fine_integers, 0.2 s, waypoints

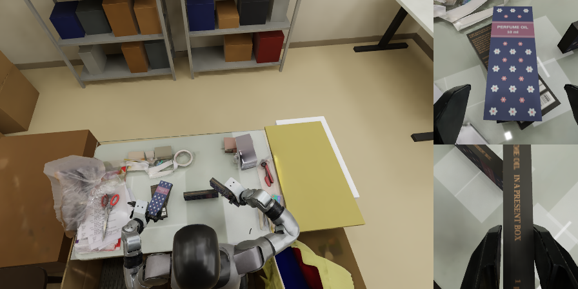R 275 -127 132, 40 40 -83, 71 -70 0, 23. L 259 222 108, 71 -31 -63, -39 -92 1, 81. Camera -89 -46 1124, 54 -4 -84, -9 -100 -2
27482,-12733,13212,-25888,-10819,-7986,2347,25926,22243,10763,26330,-5365,12510,8140

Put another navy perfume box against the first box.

27424,-10179,13597,-24286,-13015,-7554,1092,25933,22229,10774,26326,-5369,12515,8140
